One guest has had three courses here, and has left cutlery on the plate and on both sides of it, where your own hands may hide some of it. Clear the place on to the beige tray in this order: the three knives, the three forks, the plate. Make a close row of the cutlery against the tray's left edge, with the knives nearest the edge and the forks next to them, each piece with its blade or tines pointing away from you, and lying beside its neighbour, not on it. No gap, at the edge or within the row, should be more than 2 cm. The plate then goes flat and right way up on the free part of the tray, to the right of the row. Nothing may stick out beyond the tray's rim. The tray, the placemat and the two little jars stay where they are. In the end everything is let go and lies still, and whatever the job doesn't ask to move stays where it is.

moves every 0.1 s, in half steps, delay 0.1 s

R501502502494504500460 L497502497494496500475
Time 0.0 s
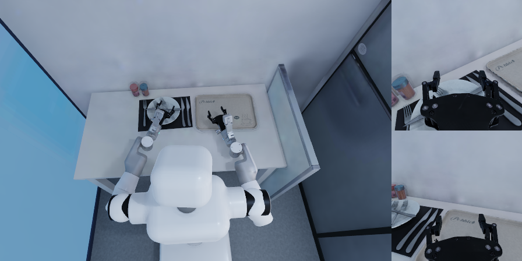C562 R523757419465499594594496535071e569761279 L455757428535497594592522466070e406760290

R503502503487508499460 L495504495487492497475
R502498506479512499461 L492502488476486496483
R500498508470516498480 L489504482467480494500
R501492510462522498491 L490500478461476494500
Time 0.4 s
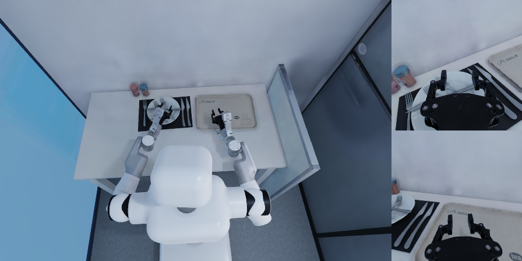C562 R525760419473513595596498528026e566761281 L453759426527511596595516472046e408760289

R499488513458526499500 L487502477455472494500
R496484516458526499500 L487496477454472492500
R496484518458524499500 L488490478456472491500
R496484518465522499500 L489490482462474492500
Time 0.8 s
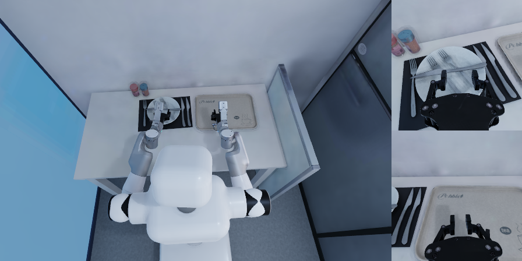C562 R527763421492545589600500509021e554763291 L449763421508544590599506488046e417763292

R495486518469520500500e438480585 L494490487466476491500
R493490512477514500500e502476574 L495494491475484492500
R499486513487510497500 L495492497485490498500
R509492510495506495500 L490496501493494504500
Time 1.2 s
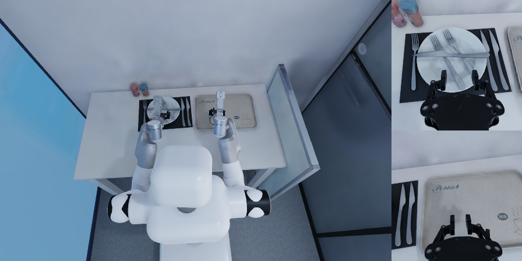C562 R526762422502563578600501496021e545760305 L447762417499563578600499502046e428762301

R502496506e512494513 L499494502
Re512498505
hold
hold
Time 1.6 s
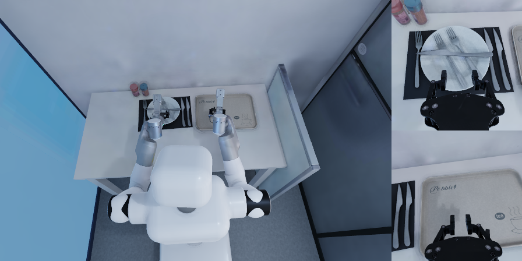C562 R526761423504564576600500495021e547759309 L446762417497564577600500504046e425761304

hold
hold
hold
R486506504498498501500 L490502501500500500475
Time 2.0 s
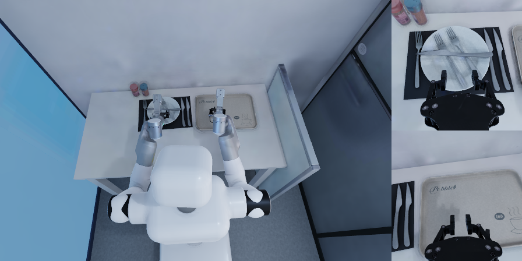C562 R527761423504564577600500494021e547759309 L447762417497564577600500504046e425761304

R473512507 L480504501500500500475
R447522512496496501500 L458506505498500501484
R428530516496494501500e504486528 L441508506e428484501
R406538521496490501500e502480539 L417508508e406476497
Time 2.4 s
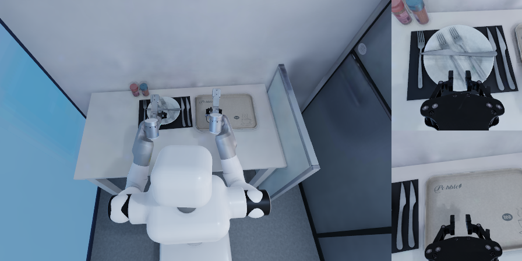C562 R517766425501566575600502497021e545757312 L441763418499565576600499502021e418759303

R405542526495490495500 L403510510499498502500
R395544527493490498500 L401512508
R387542527494490500500e471468552 L399510509498496501500e407458486
R401538523494492500500e481464551 L412510505e412454489
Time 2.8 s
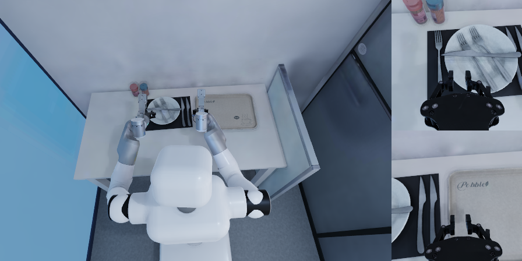C562 R499774430498569573600500503021e542754318 L425765419499566575600499502021e403755302

R419530522497492497500 L421508507
R441520518498494499500 L450506505
R455514510 L461504502498500501500
R479504506e501484518 L482500503e473478499
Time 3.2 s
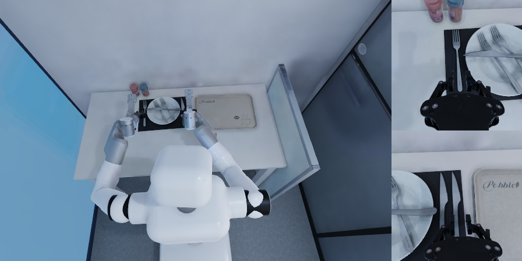C562 R485780434495571570600500507021e538748326 L413767420498567575600500503021e391748299

R488500501e510490514 L488498503e480482501
R505498505
hold
hold
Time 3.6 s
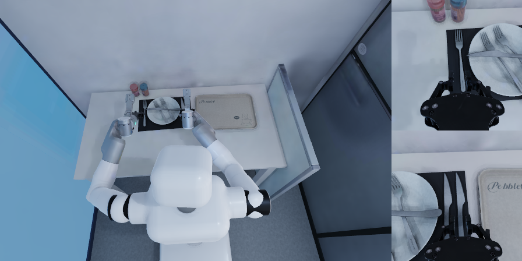C562 R483780434495571570600500507021e538746328 L411767420498567574600500503021e388745299

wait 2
R500516500
R502532501
R504548499
R504554499e518496505
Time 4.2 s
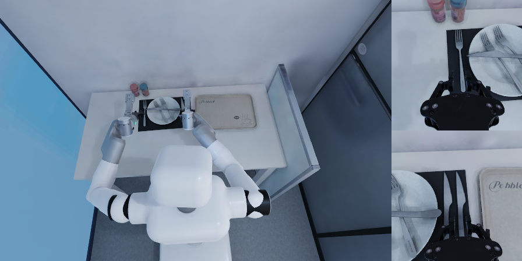C562 R483784435495570571600500507021e538746328 L411767421498567574600500503021e388745299

R503544497e519494509
R507524502
R501512502
R500512500
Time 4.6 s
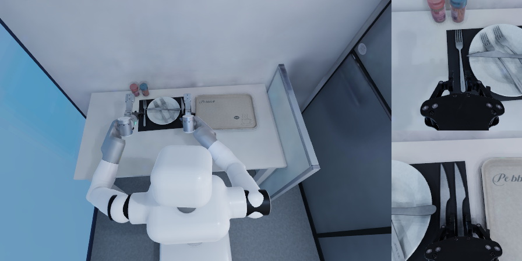C562 R483792434495571570600500507021e541746329 L411767421498567574600500503021e388745299

R498508501e508494508
R500504500e508494508
hold
hold
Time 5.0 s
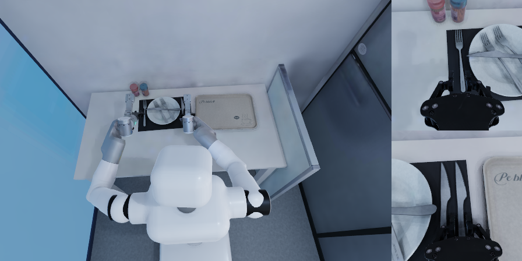C562 R483792435495571571600500507021e542745330 L411767421498567574600500503021e388745299

hold
hold
R502502499500500500479
R502502499500500500480
R498502499500500500488
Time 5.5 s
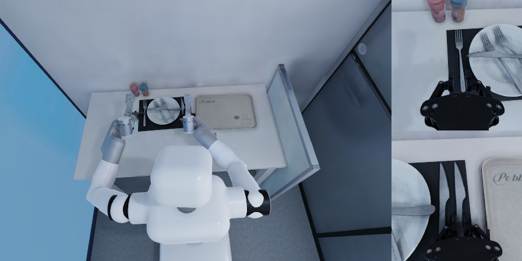C562 R484793435495571571600500507013e542745330 L411767421498567574600500503021e388745299

R498502499500500500488
R498502499500500500488
hold
R499486498
R499472498
R514450498
R534436497502504501490
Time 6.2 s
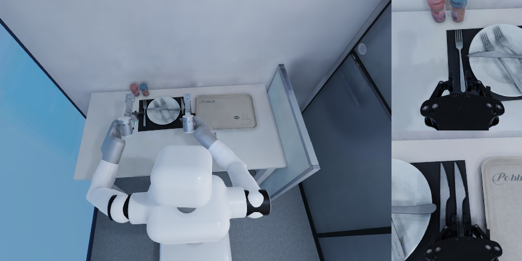C562 R484790434495571570600500507013e543745329 L411767421498567574600500503021e388745299

R557450495e551500498
R566470490501504502490e560504492
R575496492
R562514491
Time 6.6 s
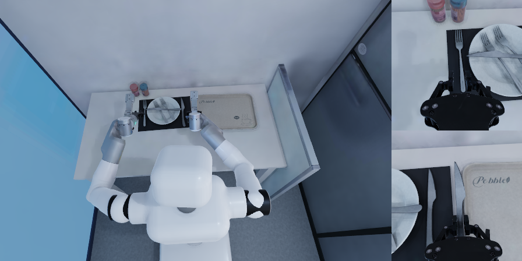C562 R495782432497571570600500505013e551746328 L411767421498567574600500503021e388745299

R537530492
R518530499
R502526499
R502522499
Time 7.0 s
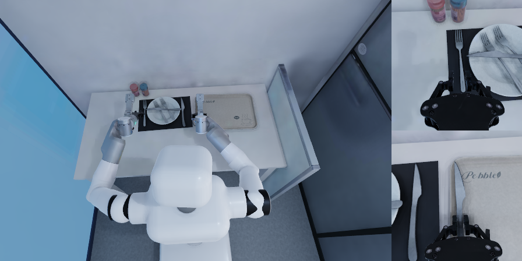C562 R501788431497571570600500504013e557748325 L411767421498567574600500503021e388745299

R502510501
hold
R501496502
R501496502
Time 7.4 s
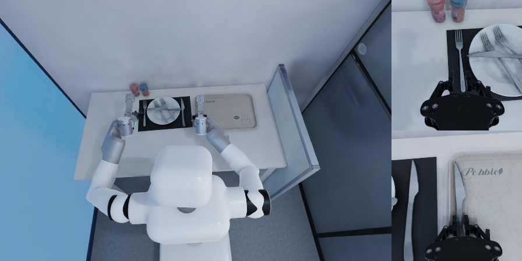C562 R501790431497571570600500504013e557748325 L411767421498567574600500503021e388745299

R501496502
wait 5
R501498502500502500514
R500498500500502500506
hold
hold
R496486501500496500500
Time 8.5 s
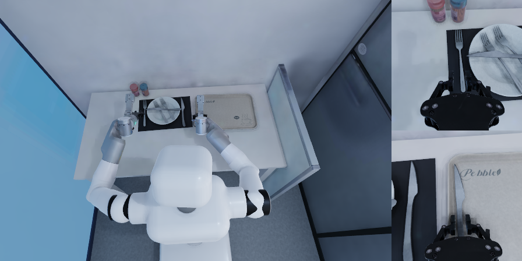C562 R501790431498571571600500503020e557748325 L411767421498567574600500503021e388745299

R498474501502494499500
R493466504503476497500
R490468503505460495500
R486466508506454492500
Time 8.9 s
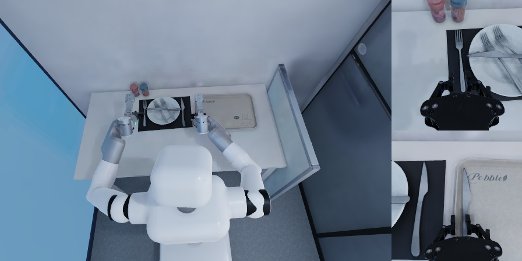C562 R498785431485570570598500521019e561745327 L411767421498567574600500503021e388745299

R474468511506454492500
R457468516508452492500
R447472519508452492500
R437476521508450492500
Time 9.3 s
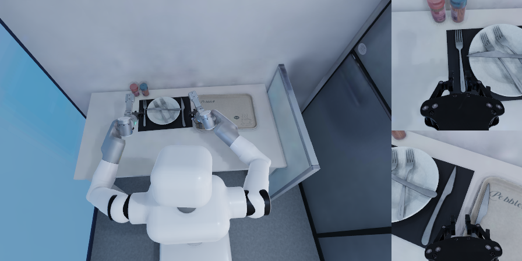C562 R489780431466568565586495550019e568737333 L411767421498567574600500503021e388745299

R430478525508448492500
R430480523508446490500
R425478522510442491500
R432478525510446491500
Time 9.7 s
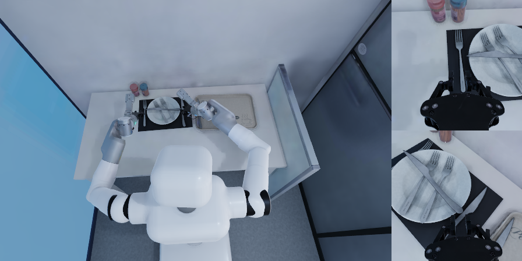C562 R473777434445568549559489580019e563724343 L411767421498567574600500503021e388745299

R440482525508452492500
R455486518507466494500
R471490514505478495500
R486496510501490498500
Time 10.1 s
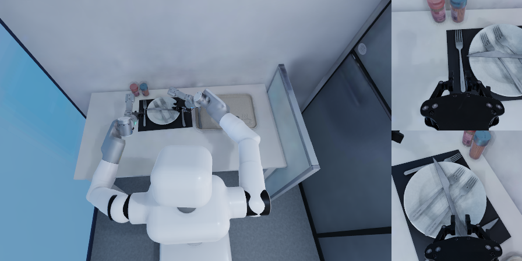C562 R461774436434568532529483594019e550714349 L411767421498567574600500503021e388745299

R496498507
hold
hold
hold
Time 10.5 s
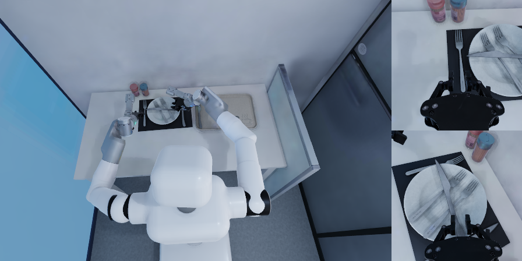C562 R460774437434568531528483595019e547713350 L411767421498567574600500503021e388745299

R501514502500500500511
R500528500500500500511
R499542498499500498508
R499546496
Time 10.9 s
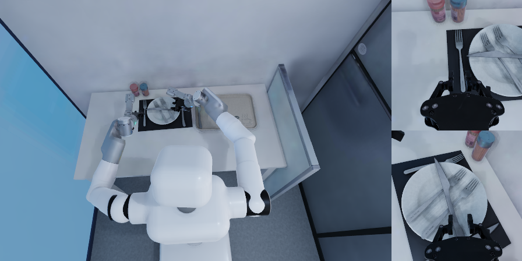C562 R460776438434568532528482595028e545714350 L411767421498567574600500503021e388745299

R499536496
R501526498
R500518500
R499518498
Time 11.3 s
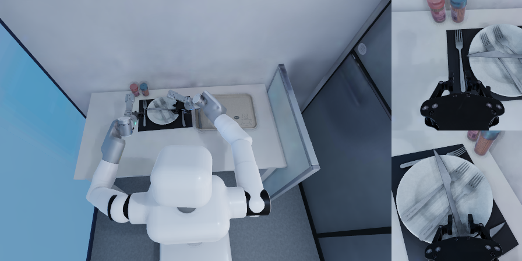C562 R460782438434568532528482594029e542716349 L411767421498567574600500503021e388745299

R499514496
R499508498
hold
hold
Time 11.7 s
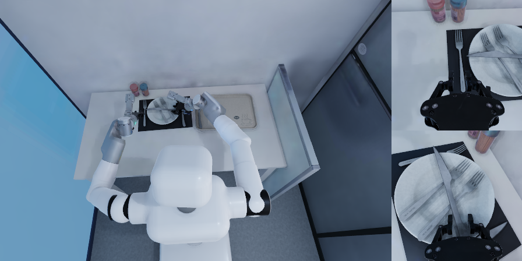C562 R460784438435569532528483594029e541716349 L411767421498567574600500503021e388745299

hold
hold
R499502498500500500471
R499502498500500500471
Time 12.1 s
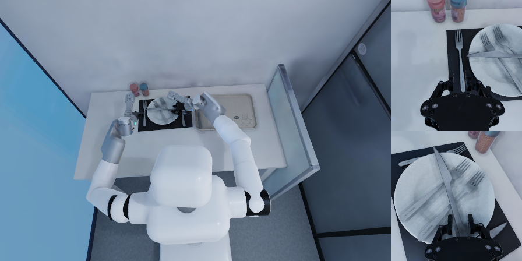C562 R460784438434569532528483595024e541717349 L411767421498567574600500503021e388745299

R500502500500500500482
R502502499500500500488
R502502499500502500488
R502502499500502500488
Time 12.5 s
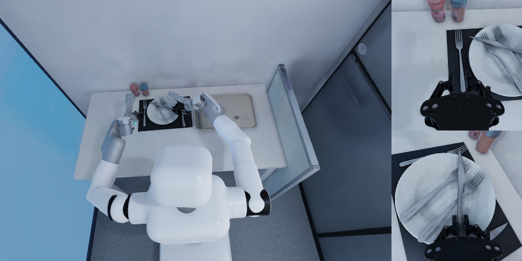C562 R460784437434568532527482594013e541717349 L411767421498567574600500503021e388745299

hold
hold
hold
R502486499
R502470499
